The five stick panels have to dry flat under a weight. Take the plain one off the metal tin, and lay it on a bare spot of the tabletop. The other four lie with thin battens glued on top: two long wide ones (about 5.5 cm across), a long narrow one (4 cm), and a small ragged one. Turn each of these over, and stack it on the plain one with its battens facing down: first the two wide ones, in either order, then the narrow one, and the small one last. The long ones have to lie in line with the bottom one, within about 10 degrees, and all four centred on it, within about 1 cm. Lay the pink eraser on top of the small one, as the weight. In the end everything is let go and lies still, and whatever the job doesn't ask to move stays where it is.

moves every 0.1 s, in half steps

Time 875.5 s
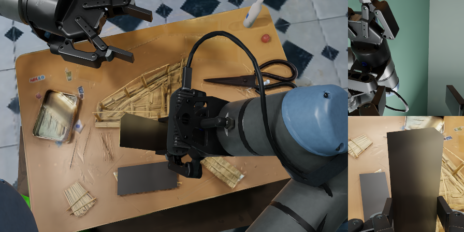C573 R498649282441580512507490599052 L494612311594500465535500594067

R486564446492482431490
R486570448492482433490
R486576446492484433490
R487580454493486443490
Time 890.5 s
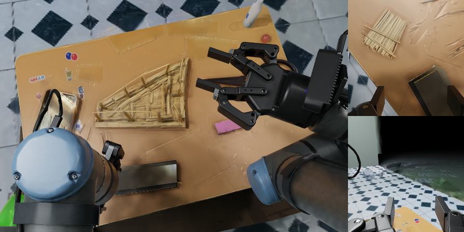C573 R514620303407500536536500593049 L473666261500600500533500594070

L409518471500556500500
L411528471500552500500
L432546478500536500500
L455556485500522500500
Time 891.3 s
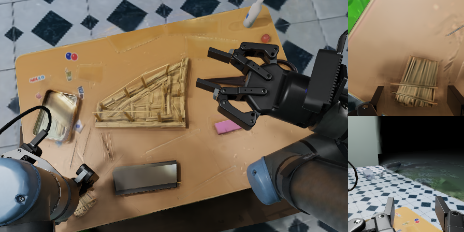C573 R514620303407500536536500593049 L455678255500600500564500577070

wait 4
L500506500500504500500
L500514500
L500518500500508500500
L500518498
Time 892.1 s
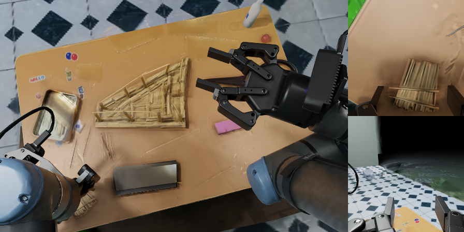C573 R514620303407500536536500593049 L455680255500600500566500576070

L500510498500504500478
L498504498500502500478
L500500498500502500478
L500500498500500500492
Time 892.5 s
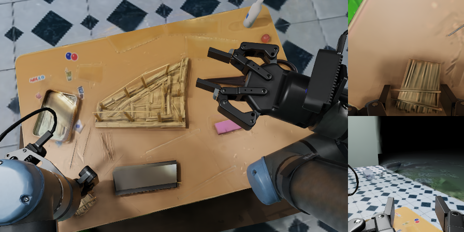C573 R514620303407500536536500593049 L455681255500600500567500574057

L500502498500500500492
L500502498500500500492
hold
hold
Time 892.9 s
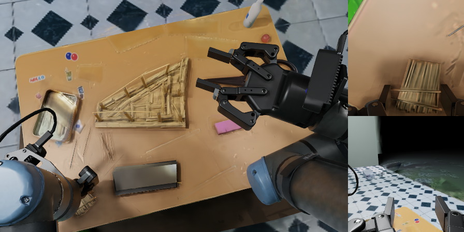C573 R514620303407500536536500593049 L455681255500600500567500574057

R498498500494500501528 L500490498
R498496502485500504528 L500480498
R496494502466500512528 L505452505497502494490
R494492501454500519516 L509432513498504486490
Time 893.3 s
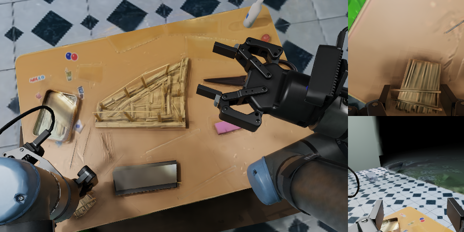C573 R514620303407500536535514592076 L456676255502600499567499574057

R492490501435500525500 L525412531496506469490
R492488503426498528500 L535408544495508459490
R494488503428498528500 L547412560492510449490
R494488501437500525500 L551420564492512447490
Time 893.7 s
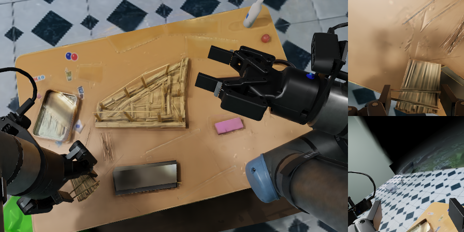C573 R513618304406500535529557577077 L462660263528596494569484571057

R496492502458500515500 L553432567491512443490
R494494501471500511500 L553434567493512441490
R496498502487500505500 L551438564491512439490
R498498500494500503500 L551436564491512439490
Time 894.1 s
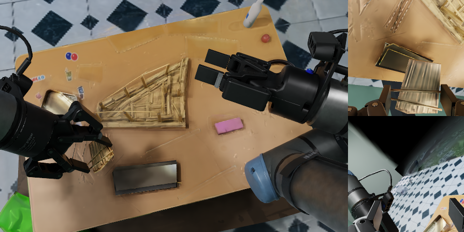C573 R512617304407500535525571566077 L472648275561578486564463567057

L551438564491514439490
L551436564491512439490
L551436564491512441490
L551436566491512441490
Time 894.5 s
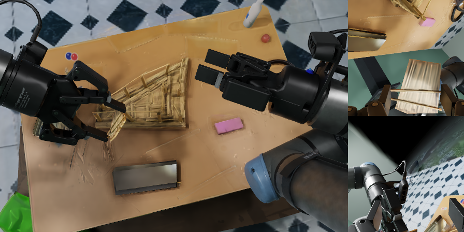C573 R512616304406500535525571566077 L481636286584549476551444566057

L553434567493512443490
L554434569493512443490
L558430571492512447490
L562430574492512449490
